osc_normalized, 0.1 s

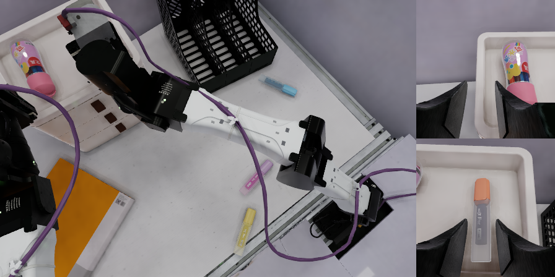R 610 -8 275, 98 0 -18, 0 -100 -2, 36. L 611 183 313, 100 -8 -6, -8 -100 0, 36. Camera 211 0 753, 22 -16 -96, -60 -80 -1

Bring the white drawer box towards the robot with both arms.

[0.002, -0.005, 0.057, -0.002, -0.054, 0.000, 0.11, 0.000, 0.001, -0.027, 0.002, 0.026, -0.008, 0.13]
